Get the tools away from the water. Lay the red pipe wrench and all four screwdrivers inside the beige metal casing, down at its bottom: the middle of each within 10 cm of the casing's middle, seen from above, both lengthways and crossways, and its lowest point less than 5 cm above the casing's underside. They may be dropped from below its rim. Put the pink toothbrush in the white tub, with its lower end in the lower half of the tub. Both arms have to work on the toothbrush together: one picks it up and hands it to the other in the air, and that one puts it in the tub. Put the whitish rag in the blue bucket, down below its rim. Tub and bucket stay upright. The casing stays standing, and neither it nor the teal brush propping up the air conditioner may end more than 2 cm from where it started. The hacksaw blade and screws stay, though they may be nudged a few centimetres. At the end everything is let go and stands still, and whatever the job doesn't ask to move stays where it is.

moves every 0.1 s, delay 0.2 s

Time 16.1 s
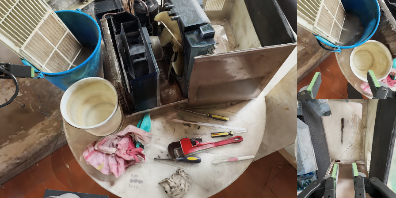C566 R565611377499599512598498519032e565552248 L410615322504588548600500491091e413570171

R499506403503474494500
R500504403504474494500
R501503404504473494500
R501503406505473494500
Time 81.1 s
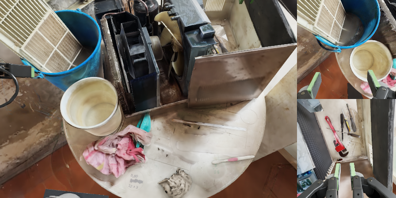C566 R567611371501599512600500494023e567549242 L410615322504588548600500491091e413570171

R494496391495525499500
R494497390495526499500
R494498391496526499500
R495497391496526499500
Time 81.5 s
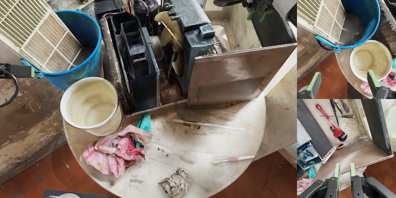C566 R565606344504600507595498468023e567545220 L410615322504588548600500491091e413570171

R496505393496528499500
R496513395496529499500
R496537407495531499500
R494558419495531500500
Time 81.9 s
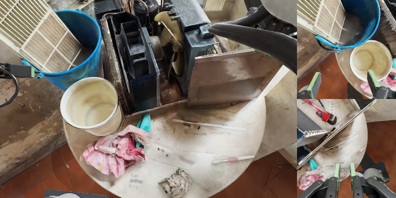C566 R563604315507600501582495443023e566546197 L410615322504588548600500491091e413570171

R493579437495531501500
R493591451496529501500
R494596462497528501500
R494597466497528501500
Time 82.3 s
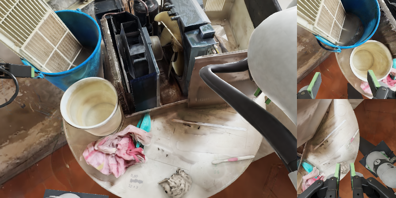C566 R562618296509599494563490423023e564551182 L410615322504588548600500491091e413570171

R494595467497528501500
R494593468497528501500
R495591471498525501500
R495589474498523502500
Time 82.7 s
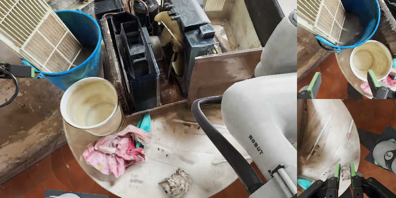C566 R561649285507599487536485408023e560552179 L410615322504588548600500491091e413570171

R496586479498519502500
R496584484497516502500
R497580489497511502500
R496578492497508502500
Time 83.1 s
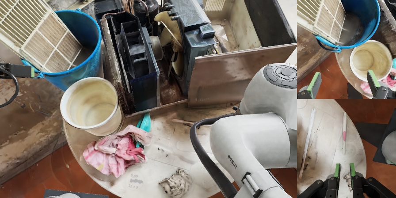C566 R560674279505599486518485403023e558550186 L410615322504588548600500491091e413570171

R496567495497506502500
R495557496496504503500
R495538498496503503500
R496523499497502503500
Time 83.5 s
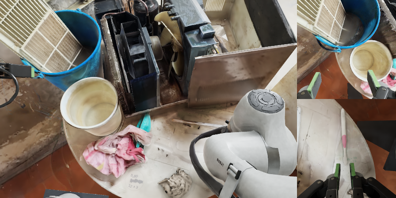C566 R560693277505599485513485402023e559545202 L410615322504588548600500491091e413570171

R497511501498502502500
R498504502
R499502502
R499501502
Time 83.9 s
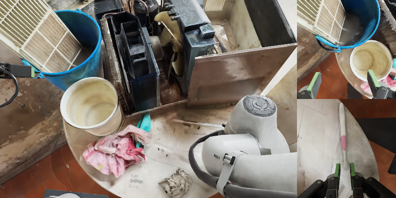C566 R559699276503599483512483402023e560544213 L410615322504588548600500491091e413570171

R499502501
R498502500
R498502500
hold
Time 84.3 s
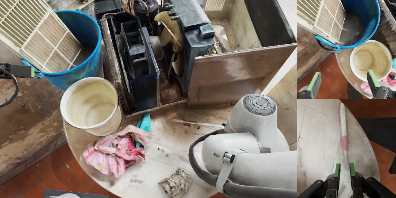C566 R560699277502599483511483402023e559544214 L410615322504588548600500491091e413570171

hold
hold
hold
hold
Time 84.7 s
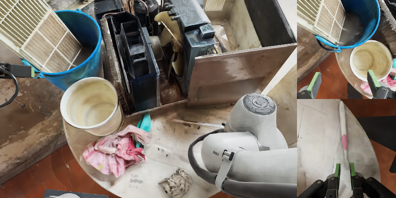C566 R559699277502598482511482402023e559544215 L410615322504588548600500491091e413570171

hold
R500508497
R500516495
R500522493500498500500
R501526490
R502525490
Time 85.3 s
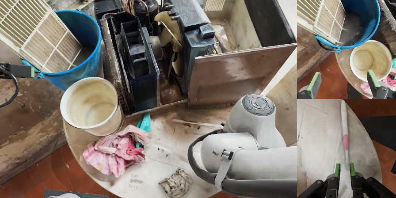C566 R559701277502599484511484402023e560544218 L410615322504588548600500491091e413570171

R503523491
R503520493
R502518493
R501513494
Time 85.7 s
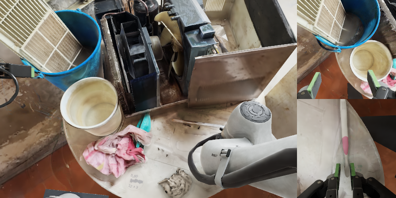C566 R559708275501599483513483402023e562545227 L410615322504588548600500491091e413570171

R501508495
R501504497500500498477
R501501498500500498477
R501500499500500498481
